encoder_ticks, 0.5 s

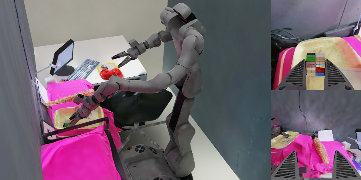R joints -144 3 8 -167 4 -24 7, 232 -252 206, 93 2 -36, 2 -100 1, 119. L joints 20 25 46 -67 -53 50 7, 652 108 57, 64 -25 -72, -37 -93 0, 63. Base. Camera 805 1584 1276, -30 -77 -56, -93 37 0
413,2086,2142,144,2092,1771,2127,119,2277,2334,2576,1289,1448,2617,2122,63,0,0,2048

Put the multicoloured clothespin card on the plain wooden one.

413,2086,2142,144,2092,1771,2127,119,2262,2345,2554,1249,1424,2667,2146,58,0,0,2048
